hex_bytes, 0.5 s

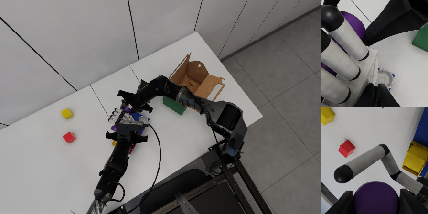R -147 809 262, -64 75 -15, 76 59 -28, 40. L -125 807 183, 9 66 75, 99 -2 -10, 3. Camera 1038, 0 95 31, 100 0 0

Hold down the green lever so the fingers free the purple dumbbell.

8587556B075CB2E531FFF800800800800800800F75
